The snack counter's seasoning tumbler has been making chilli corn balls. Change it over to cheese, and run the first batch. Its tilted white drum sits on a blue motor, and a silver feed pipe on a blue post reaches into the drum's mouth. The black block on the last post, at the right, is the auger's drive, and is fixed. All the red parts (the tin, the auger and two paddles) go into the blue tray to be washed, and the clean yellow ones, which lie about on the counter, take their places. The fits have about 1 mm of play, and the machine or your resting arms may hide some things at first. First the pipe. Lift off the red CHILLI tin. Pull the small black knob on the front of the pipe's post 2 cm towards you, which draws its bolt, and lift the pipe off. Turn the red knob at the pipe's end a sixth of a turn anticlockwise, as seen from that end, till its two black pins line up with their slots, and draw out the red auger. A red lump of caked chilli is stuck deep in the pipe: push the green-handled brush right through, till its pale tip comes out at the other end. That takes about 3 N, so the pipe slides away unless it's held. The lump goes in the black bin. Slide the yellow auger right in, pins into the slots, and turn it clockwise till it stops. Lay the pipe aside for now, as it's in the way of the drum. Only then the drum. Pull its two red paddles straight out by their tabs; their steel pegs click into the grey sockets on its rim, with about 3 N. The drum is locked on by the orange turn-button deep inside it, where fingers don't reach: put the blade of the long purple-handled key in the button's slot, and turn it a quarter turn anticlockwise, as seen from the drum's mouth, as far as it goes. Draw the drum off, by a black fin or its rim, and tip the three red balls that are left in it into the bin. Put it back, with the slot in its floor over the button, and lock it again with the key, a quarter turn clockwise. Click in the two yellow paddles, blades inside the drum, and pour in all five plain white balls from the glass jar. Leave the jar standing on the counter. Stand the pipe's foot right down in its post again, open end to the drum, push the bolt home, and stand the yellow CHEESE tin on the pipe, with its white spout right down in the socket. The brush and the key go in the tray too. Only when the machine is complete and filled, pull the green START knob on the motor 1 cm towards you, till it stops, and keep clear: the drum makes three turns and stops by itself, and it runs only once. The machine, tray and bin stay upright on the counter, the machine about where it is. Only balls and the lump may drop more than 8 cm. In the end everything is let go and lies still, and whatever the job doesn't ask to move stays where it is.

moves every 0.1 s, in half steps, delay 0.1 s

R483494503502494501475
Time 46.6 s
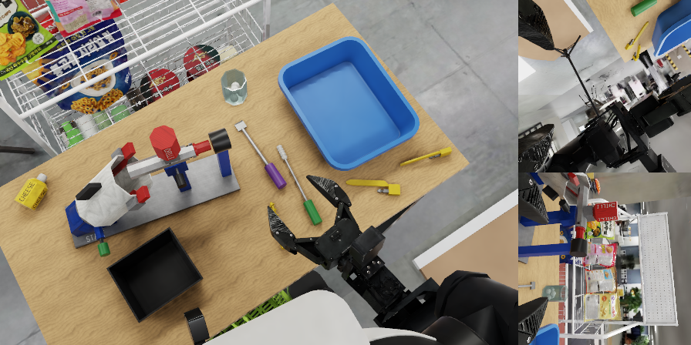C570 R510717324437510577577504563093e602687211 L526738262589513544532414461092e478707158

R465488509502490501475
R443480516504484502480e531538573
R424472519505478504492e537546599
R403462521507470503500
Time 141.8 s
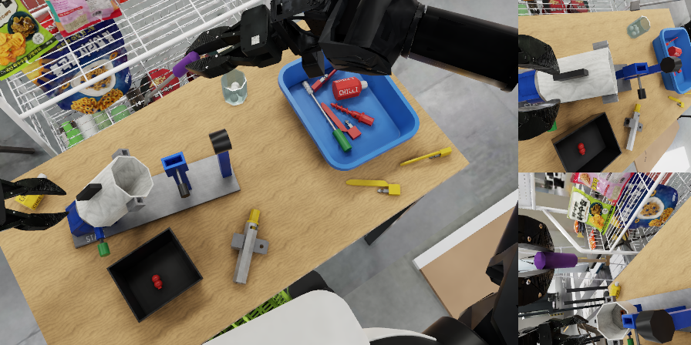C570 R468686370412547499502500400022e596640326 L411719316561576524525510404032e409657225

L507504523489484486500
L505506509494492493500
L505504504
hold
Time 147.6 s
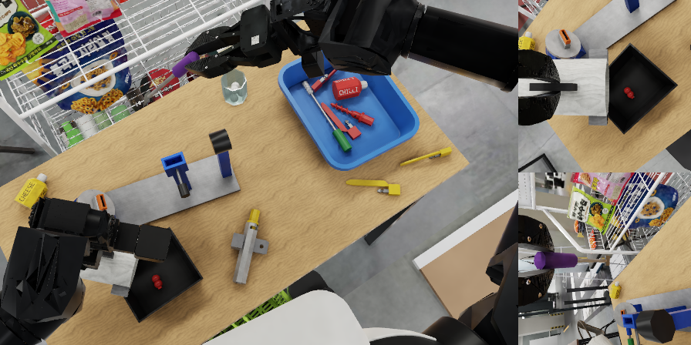C570 R468686370412547499502500400022e596640326 L432717291474596505481500402010e404640217

L526500492504504526491
L508500497502502514491
L505502498
hold
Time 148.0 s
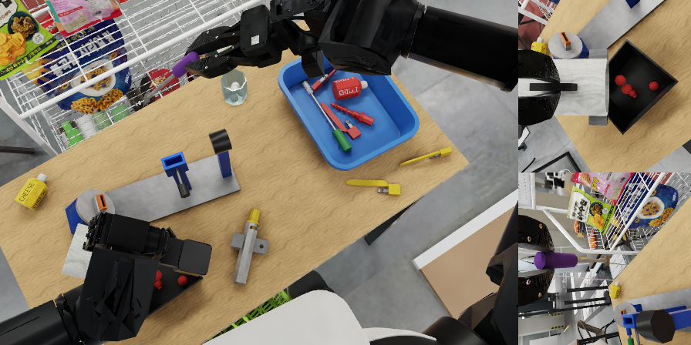C570 R468686370412547499502500400022e596640326 L435717290464593507479500402010e407636225

hold
hold
hold
hold
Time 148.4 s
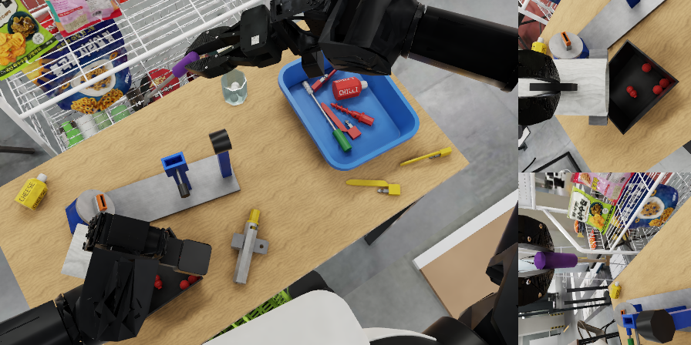C570 R468686370412547499502500400022e596640326 L435717290464593507479500402010e407636225

hold
hold
hold
hold
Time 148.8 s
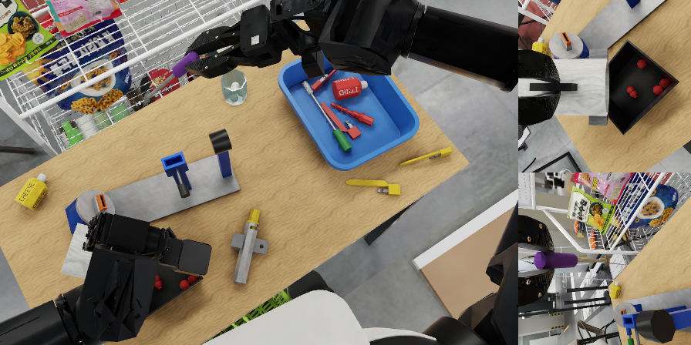C570 R468686370412547499502500400022e596640326 L435717290464593507479500402010e407636225

hold
hold
hold
hold
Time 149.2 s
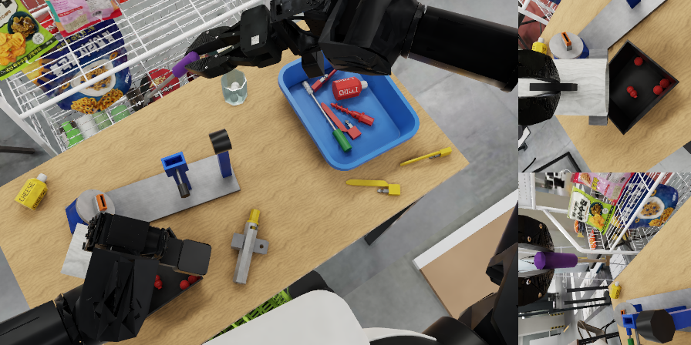C570 R468686370412547499502500400022e596640326 L435717290464593507479500402010e407636225

hold
hold
hold
hold
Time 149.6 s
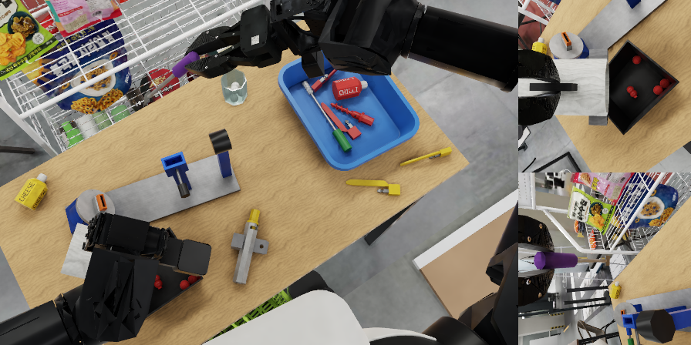C570 R468686370412547499502500400022e596640326 L435717290464593507479500402010e407636224

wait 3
L488492503497500488491
L478486505493500475491
L458474512494496460491
L452470514491496450491
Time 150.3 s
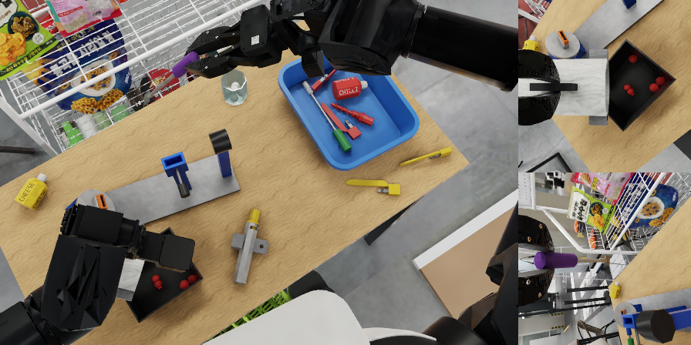C570 R468686370412547499502500400022e596640326 L432716290481598503477498403010e404636217

L447468527500486456491e485500454
L459472534506482461491e492502473
L481474553510476458491
L495476575511466455491
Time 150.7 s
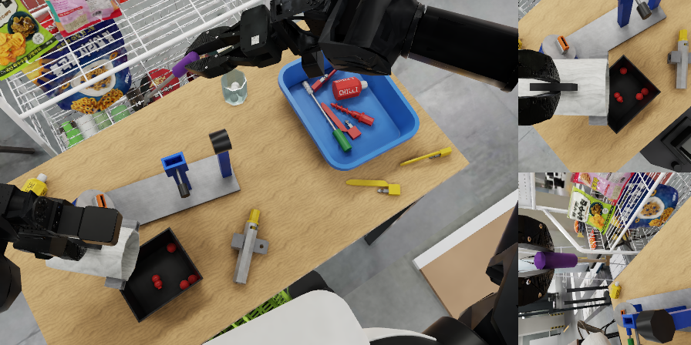C570 R468686370412547499502500400022e596640326 L424710298512599505490506401010e402638211

L508480591509466449491
L513480600507466444491
L508500595505466445491
L506518590503468444491
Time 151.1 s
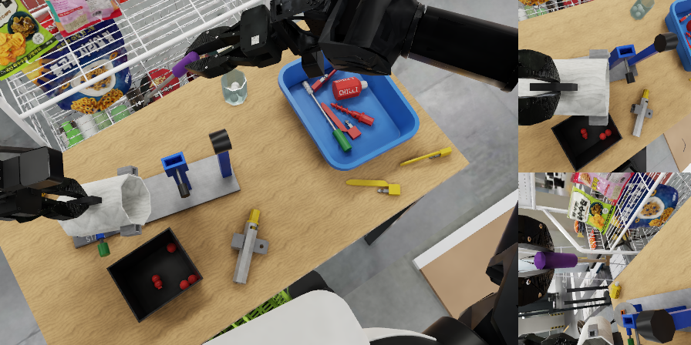C570 R468686370412547499502500400022e596640326 L425706314542589516515510402010e404644218

L504538561498474451491
L502546536496478459491
L499546517498488475491
L499544506499494487491
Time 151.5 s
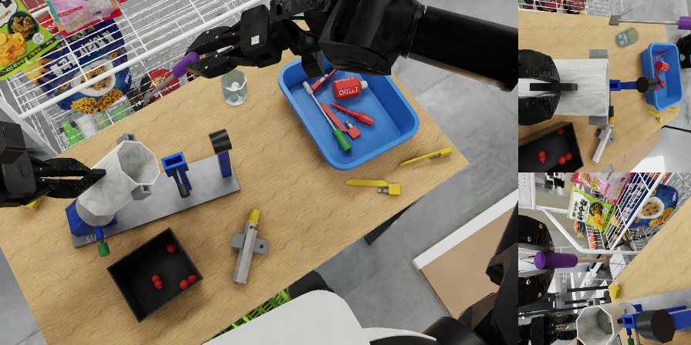C570 R468686370412547499502500400022e596640326 L425714325564573525534502406010e410654228

L501538503501498494491
L500536500
L502520501
L504506502
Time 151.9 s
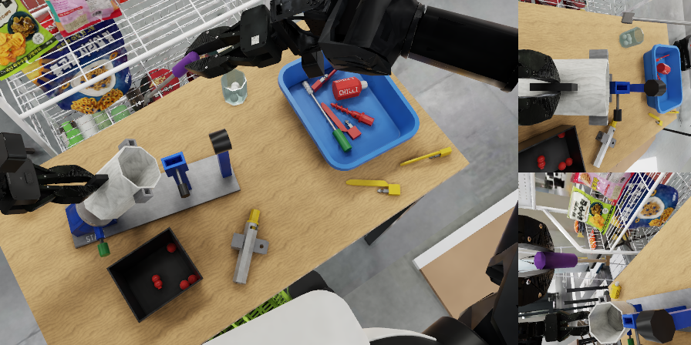C570 R468686370412547499502500400022e596640326 L424722325566571526536500407010e413659230

L505498502
L505498502
L505498502
L504498502
L504498502
L505498502
L505498502
L505498502
L505498502
L505498502
L505498502
L504498500
hold
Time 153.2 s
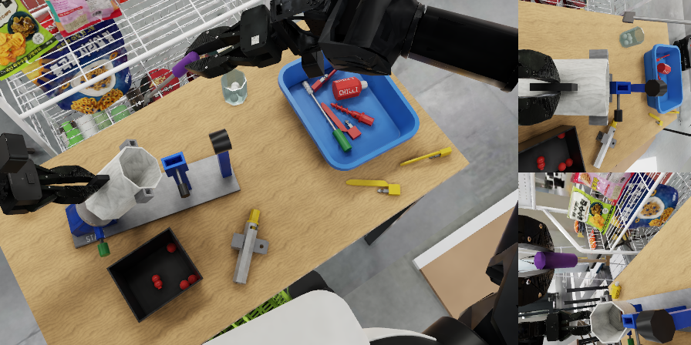C570 R468686370412547499502500400022e596640326 L425722326566570526536500407010e413659231

hold
hold
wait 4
L492506499
L486512496
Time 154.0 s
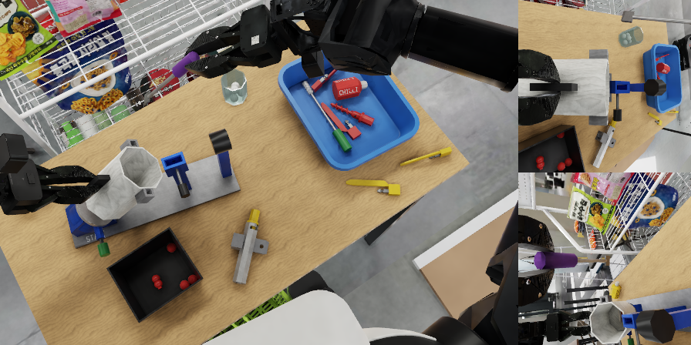C570 R468686370412547499502500400022e596640326 L424722325566570526536501407010e414659231

L485516494
L487518494
L485518495
L486518496
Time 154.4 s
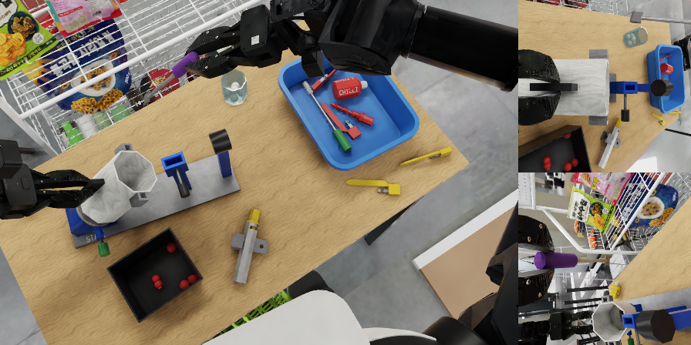C570 R468686370412547499502500400022e596640326 L421725324567570526536501407010e416661233

L486516496
L487516494
L493510497
L498504499
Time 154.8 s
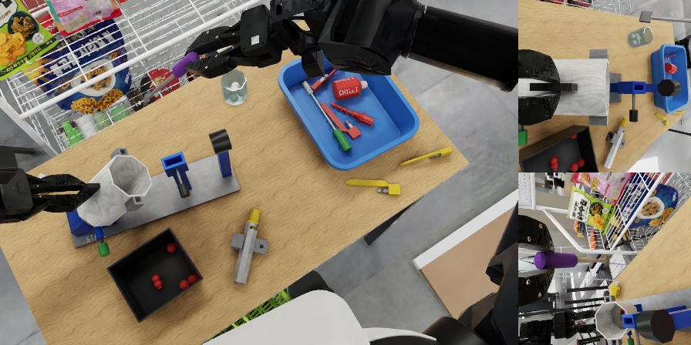C570 R468686370412547499502500400022e596640326 L419728323567570526536501407010e418662236

hold
hold
hold
R496498479500494500490
R494496458500488500490
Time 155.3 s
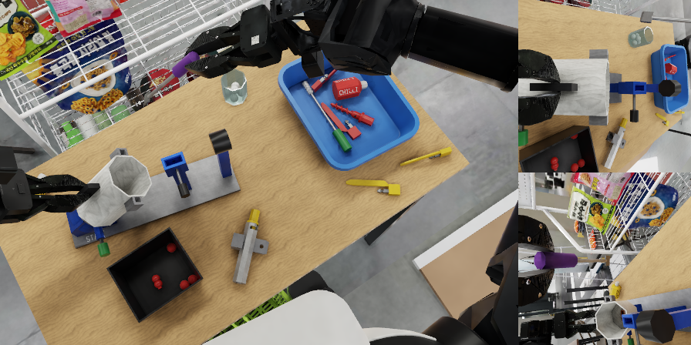C570 R467686369412547498503500400022e596640326 L419728323567570526536501407010e419662236

R494490430500478500490
R497484413500472500490
R496480406502470501490
R497480409502470501490
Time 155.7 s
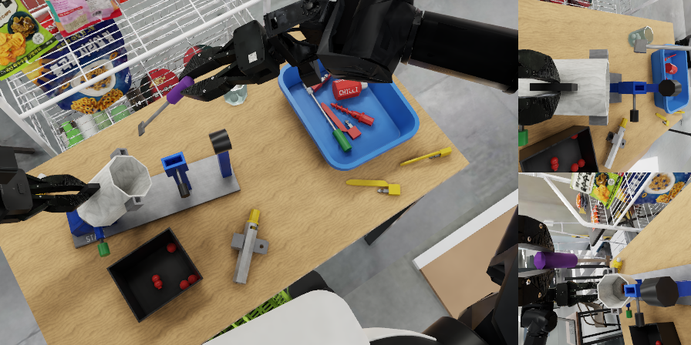C570 R466684354413547483519500402022e597639326 L419728323567570526536501407010e419662236

R491494431499476502490
R484508453499482502490
R482524472500490500490
R480528487
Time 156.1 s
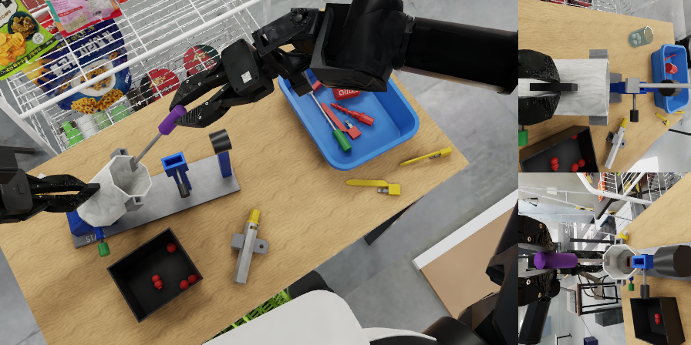C570 R464683340417546469535500406022e595639326 L419728323567570526536501407010e419662236

R488518497
R498508499
hold
hold
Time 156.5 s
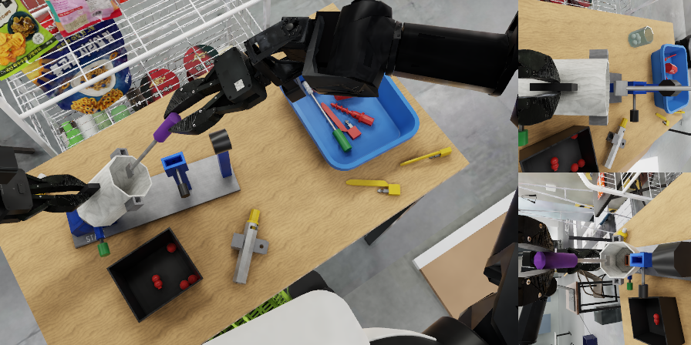C570 R461686339417546469536500407022e592641327 L419728323567570526536501407010e419662236

hold
R488522497
R475540491
R461566480497500501490
R453576482498500504490
R456576481
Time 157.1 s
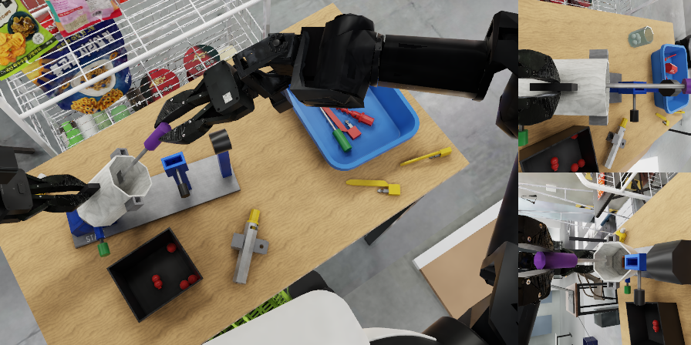C570 R454697337416544469535501406022e587645329 L419728323567570526536501407010e419662236

R459566484
R466546487
R474538489
R480528496
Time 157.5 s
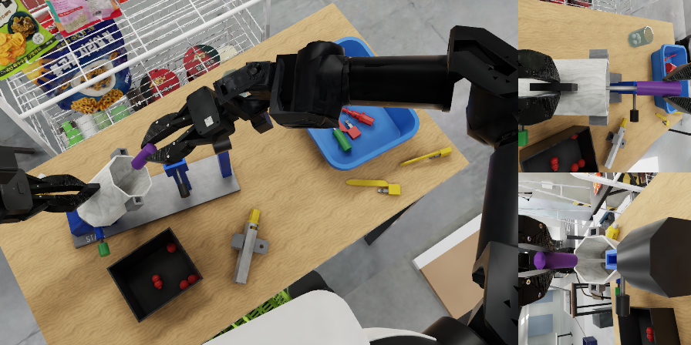C570 R447707334416544469535501406022e580651329 L419728323567570526536501407010e419662236

R483522495
R486520496
R485518494e486520496
R493512497e493516497
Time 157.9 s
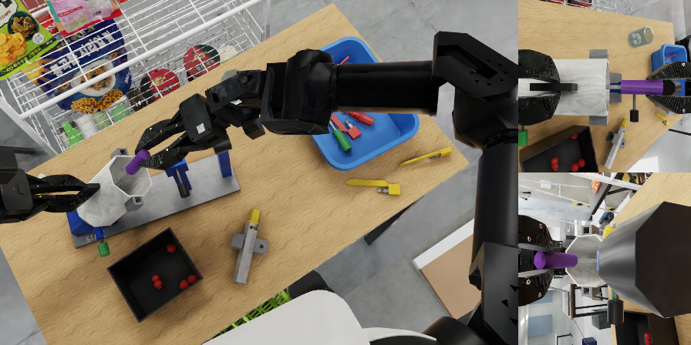C570 R444711333416545469535501406022e576653329 L419728323567570526536501407010e419662236

R496504498
hold
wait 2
R501500503488514497490
R501502503476528494490
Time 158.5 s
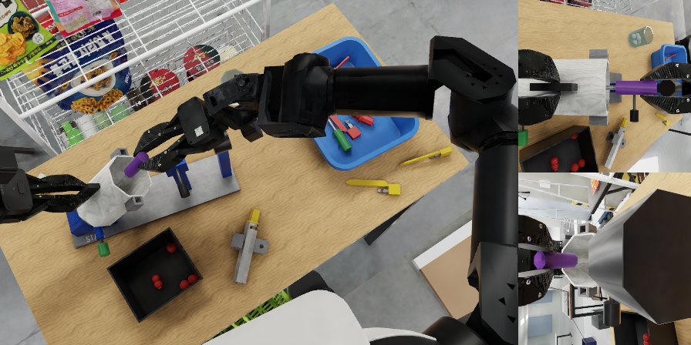C570 R443712333416544470533499406022e576655329 L419728323567570526536501407010e419662236

R505502502465542491490
R505502502457552489490
R506502501453554488490
R506502501451554487490
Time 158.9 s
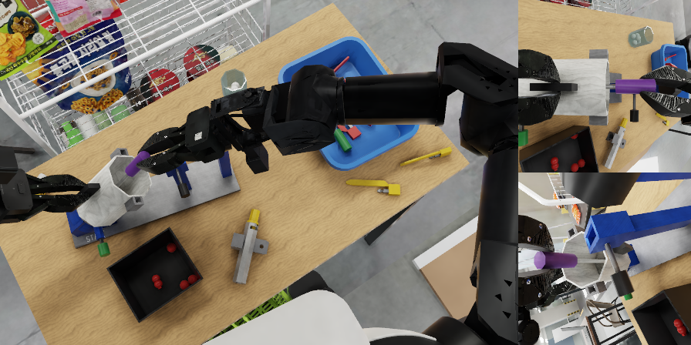C570 R444713334411545489494466406022e581657328 L419728323567570526536501407010e419662236

R506502501451554487490
R506504501451554487490
R506504501451554487490
R506504501451554487490e499536488
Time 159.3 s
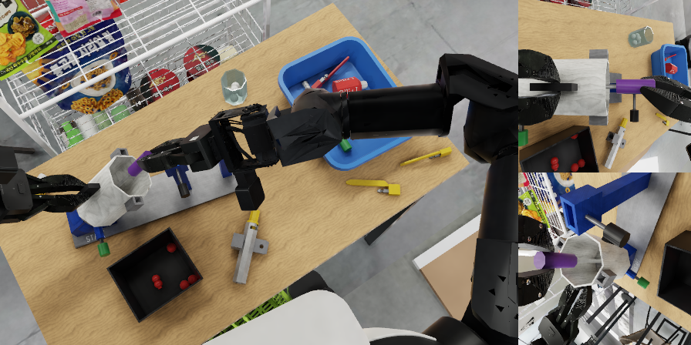C570 R445714335415553506459441431022e583660326 L419728323567570526536501407010e419662236

R504502500453550488490e492538488
R504504500453548488490
R502502501466536492490
R500500500478522495490
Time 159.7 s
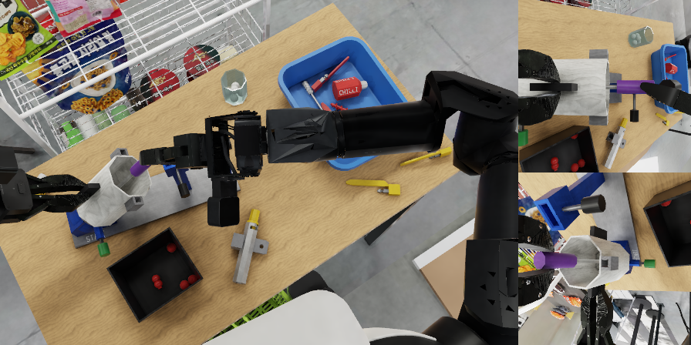C570 R446716335425564515434430473022e581666325 L419728323567570526536501407010e419662236

R500498500488512497490
hold
R499496502507494503490
R499496502515484505490
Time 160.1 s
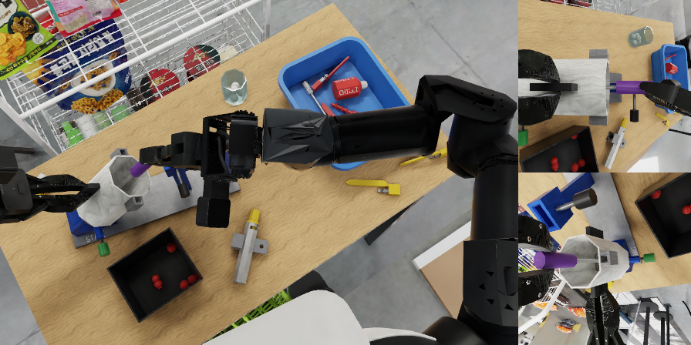C570 R446715335426566516432429481022e580667324 L419728323567570526535501407010e419662236

R512486508510490502490
R524476511
R535460515
R540450518500498500490
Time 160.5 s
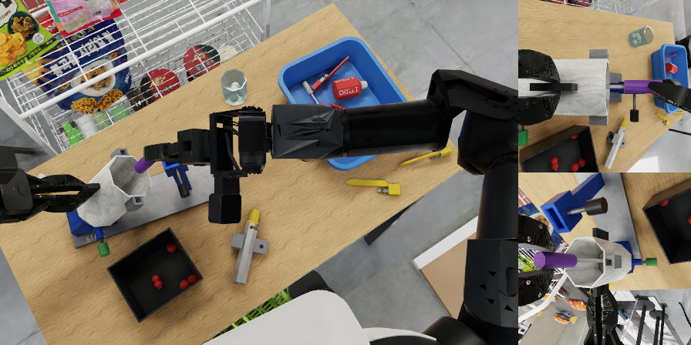C570 R450712336425565515434430475022e585663325 L419728323567570526535501406010e419662236

R548434534496494500490
R552426545490488498490
R547428558493490497490
R538438556493492497490e509474504
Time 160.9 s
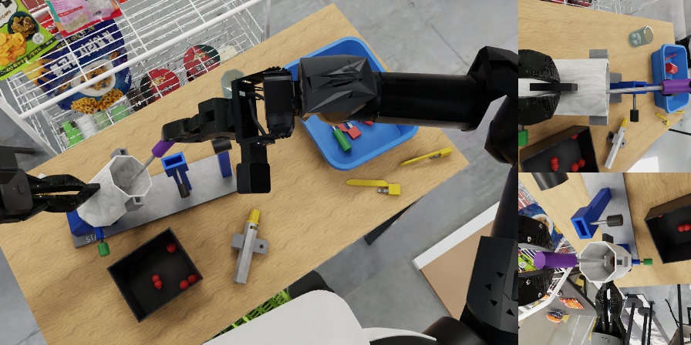C570 R460701342426567506434429474022e591656325 L419728323567570526535501406010e419662236

R527460538495494498490e501488503
R517470530496498500490
R509486510
R503492508
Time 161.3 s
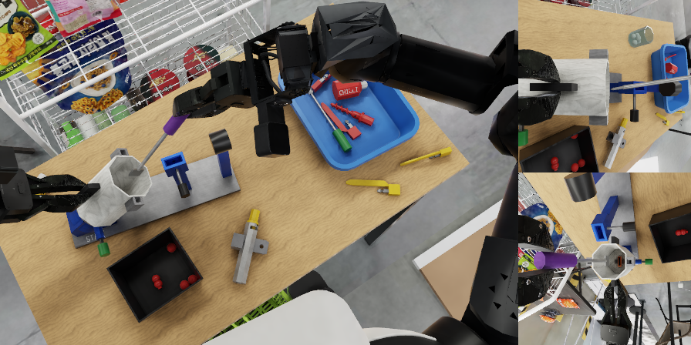C570 R465693349427568501434429474022e592653326 L419728323567570526535501406010e419662236

hold
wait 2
R512486508493510501490 L500500500500500500518
R524476515487522501490 L500500500500500500518
R541466525479536502490 L493484497500500500515
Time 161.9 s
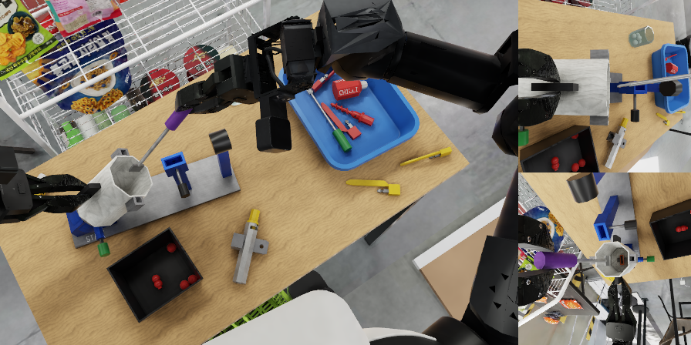C570 R467690351427568503432428484022e596651324 L418728323566570526536500407021e418662236

R552458525472544503490 L485468494501500498506
R573454528464554506490 L480452485
R586452523459562508490 L482448477
R600468512458564510490 L487456479
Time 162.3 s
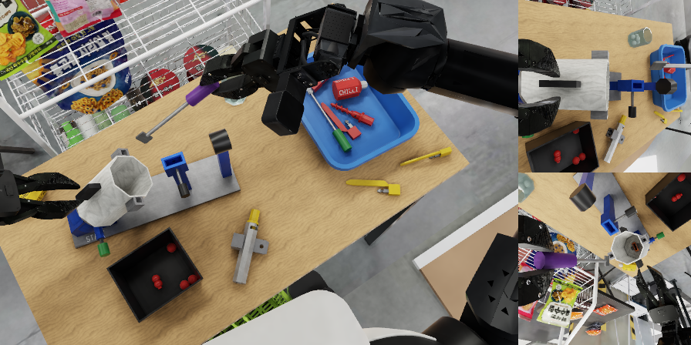C570 R480682357427567513436427524022e607646319 L415722320567570525536500407026e415660232

R604480498457564514490 L496470485
R610508490455562513490 L502484495
R609522485455560513490 L502492501
R611544486452560514490 L504494502
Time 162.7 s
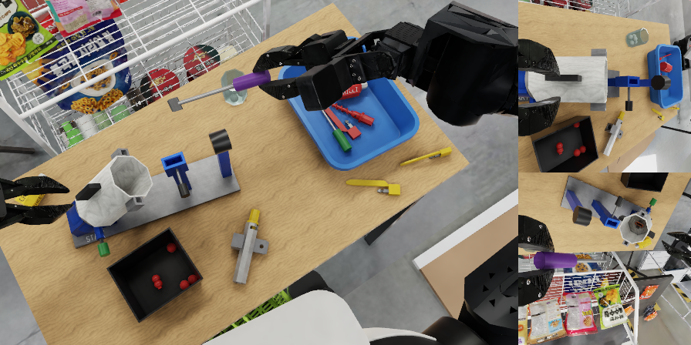C570 R504680357429566525473441576022e625631303 L413718317567570526536500407026e410658226

R610554488452562514490 L504494502
R605568494448562514490e528442432 L503494503
R600574501449560517490e518452445 L503496503
R599588518447562516490 L503496503
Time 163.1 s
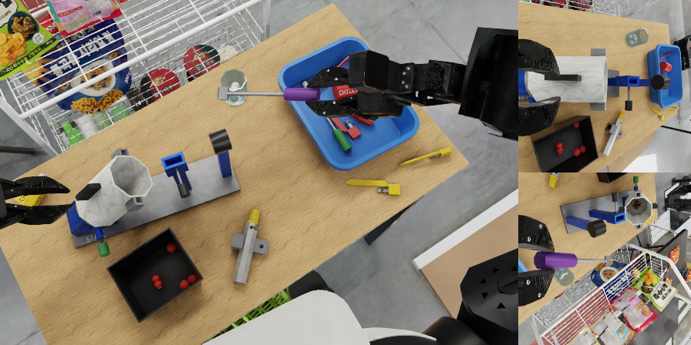C570 R523691355433568531513470594022e633621291 L413718317567570526536500407026e410657226

R593592526444562517490 L504496502
R581594545444562517490 L505496502
R573596558445562515490 L505496504
R552588565450554513490 L503496503
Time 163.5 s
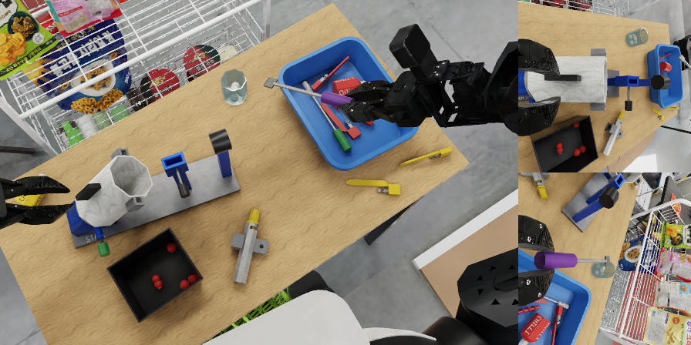C570 R541711364438572531560517578022e633623291 L414718317567570526536500407026e410657226

R540580568454550510490 L504496502
R524564559462540507490 L505496502
R516552547470530504490 L504496502
R508546527482518501490 L504496502
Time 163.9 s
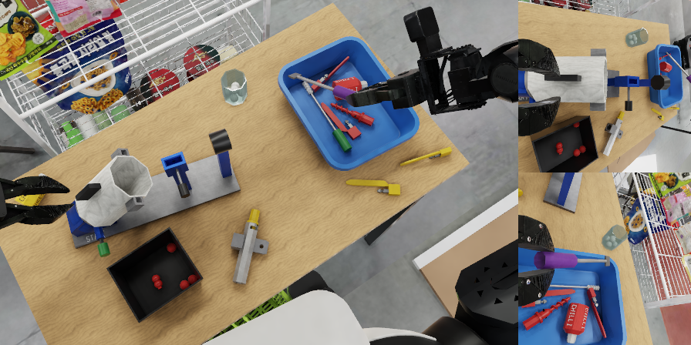C570 R546724374442577527576539551022e629631299 L414718317567570526536500407026e410657226

R506548511492508499490 L504496502
R497566488 L503496503
R492582474 L503496503
R486592457 L504496502
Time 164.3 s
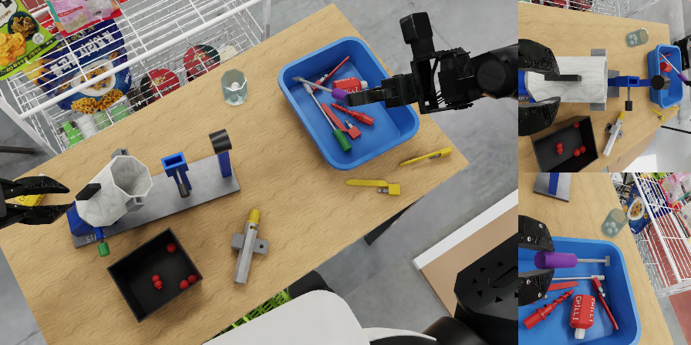C570 R546737375444578527579542544022e626637304 L413718317566570526536500407026e410657226

R483588451 L505496502
R481582448 L504496502
R479582445 L504496502e497490501
R485562456 L504496502e497488501
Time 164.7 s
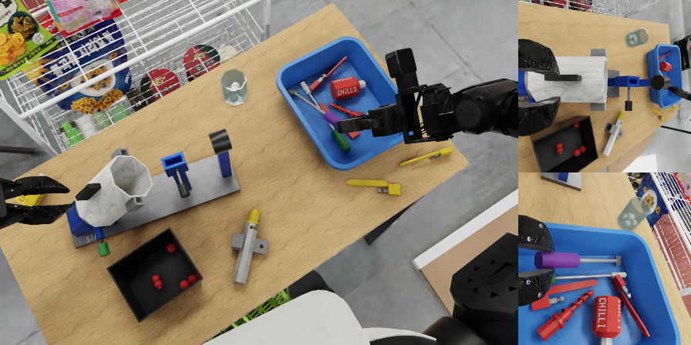C570 R543751368444578528580541544022e624642306 L414718317567570526536500407026e410657226

R490544467
R496522481
R498512486 L501496503
R498506490 L501496503
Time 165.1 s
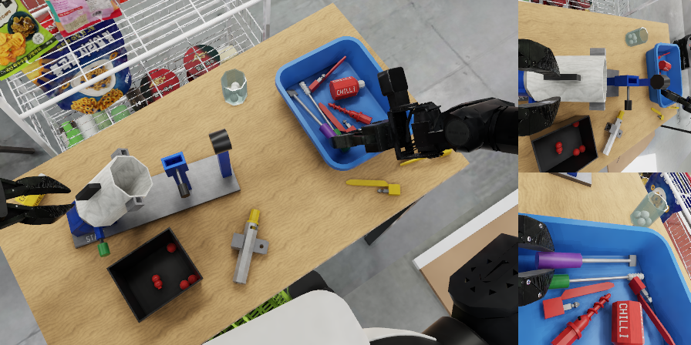C570 R542758364444578527580542544022e623645307 L414718317567570525536500407026e410656226

R498506490
R498506490
R498506490
R500506491
R500506491
R499504493
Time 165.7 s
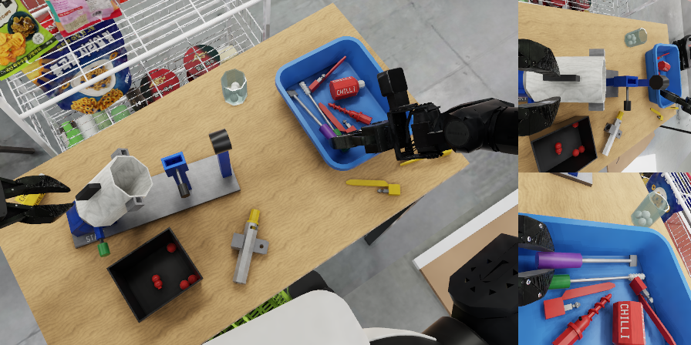C570 R542758364444579527580542544022e623646307 L414717317567570526536500407026e410656226

R498504495
R500502496
R500502496
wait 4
R499500497499500502514
R501500498499500502512
R501500503500500500510
R501498507
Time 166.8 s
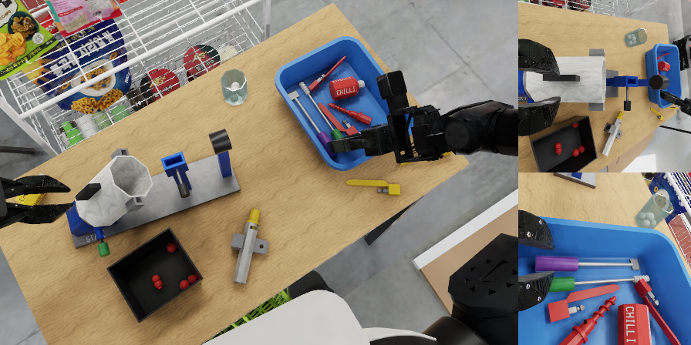C570 R541759362443578525579543544032e623645307 L414717317567570526536500407026e410656226

R501498507
R502496510
R500496509
R514478502
R528460497
R549440498509484491500
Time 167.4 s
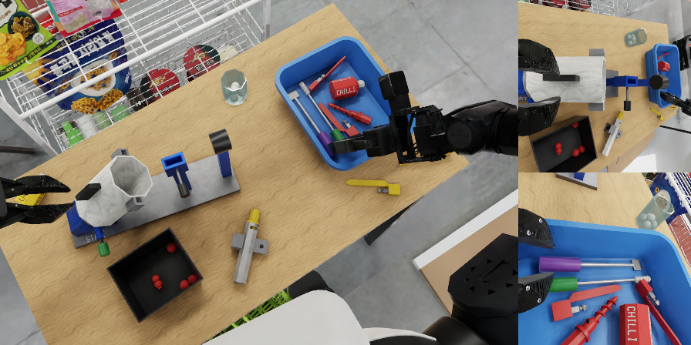C570 R544756361444579525579542544033e625642305 L414717317567570526536500407026e410656226

R560428498514468484500
R587426512520454480500
R609436511522444475500
R629458511522440475500
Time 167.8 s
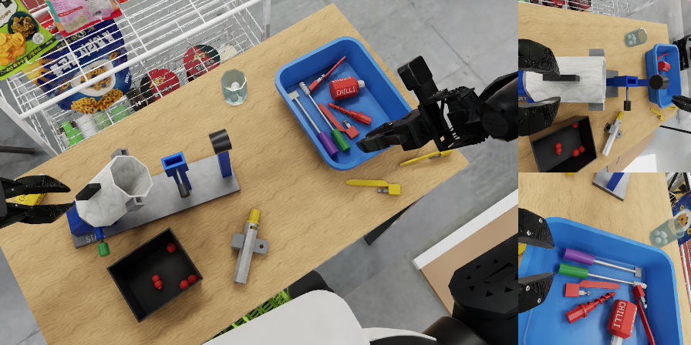C570 R562743359449585515563525574033e629631299 L414717317567570526536500407026e410656226

R631476506521438477500
R641502503519438478500
R641516499515436480500
R636532504511440481500e490508517
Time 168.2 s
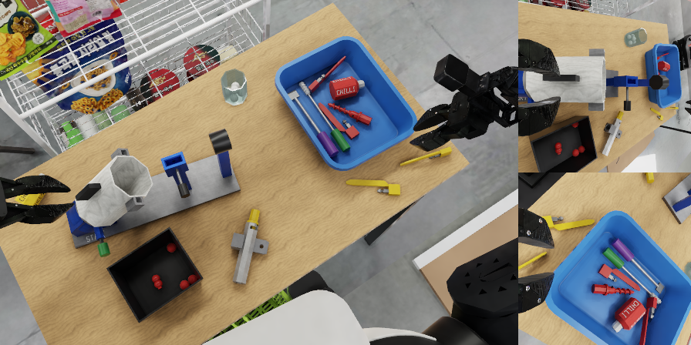C570 R585741358456590505526508596033e631625295 L414717317567570526536500407026e410656226

R627538510510444483500e487530529
R598540515508452488500
R580538518507462490500
R545534518505472493500
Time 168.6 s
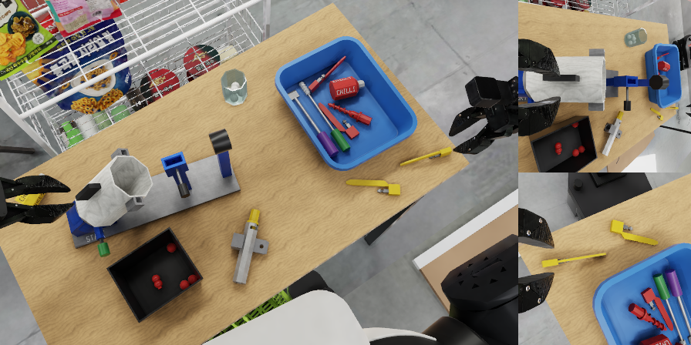C570 R607749359466594494486501599033e629631300 L414717317567570526536500407026e410656226

R520528513504482495500
R504514511503492499500
R500500509
R501496507
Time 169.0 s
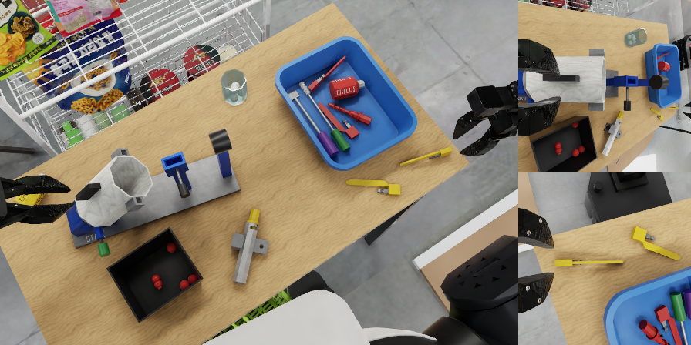C570 R611755360469595491475501597033e627639303 L414717317567570526536500407026e410656226

R499496506
R499496508
R499496508
R499496506
R499494506
R499496506
R499496508
R499496508
R499496506
R499494506
R490510507502498501500
R483526508
R478538505
